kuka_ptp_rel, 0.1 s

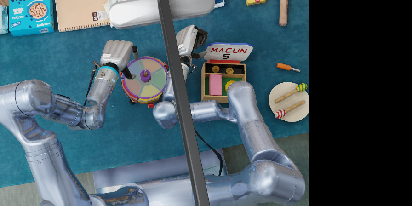R joints 70 -118 45 -80 -22 108 -132, 474 -188 194, 15 -63 -76, 99 3 17, 47, tips -11 97 126, -23 132 147, -29 85 92, -45 83 82, -60 78 70. L joints -100 -61 7 -120 4 58 16, 417 44 221, -12 -47 -87, 96 -27 2, 51, tips -1 88 124, 15 129 146, 19 66 66, 34 65 59, 50 71 53. Camera -5 43 1221, 28 -4 -96, -15 -99 0

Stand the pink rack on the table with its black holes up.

R: PTP_REL {A1 -5.25, A2 3.63, A3 -5.87, A4 -8.01, A5 -3.88, A6 -1.33, A7 3.14}
R: GRIP(53.6)
L: GRIP(55.5)
